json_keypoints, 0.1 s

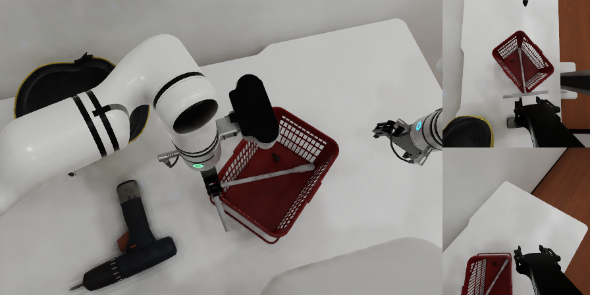R 295 -319 172, 26 -15 -95, -78 -62 -12, 61. L 318 37 193, 3 -7 -100, -100 -4 -3, 47. Camera 123 71 821, 36 -10 -93, -27 -96 0
{"right": {"points": [264.0, -301.1, 286.8, 326.9, -293.5, 177.1, 263.6, -343.8, 167.5]}, "left": {"points": [314.7, 45.3, 312.5, 285.2, 35.9, 191.9, 351.7, 38.2, 193.8]}}

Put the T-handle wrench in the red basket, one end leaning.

{"right": {"points": [264.0, -301.0, 286.8, 327.1, -293.3, 177.1, 263.4, -343.9, 167.5]}, "left": {"points": [316.1, 71.4, 334.3, 279.2, 61.9, 213.4, 361.1, 65.0, 215.9]}}
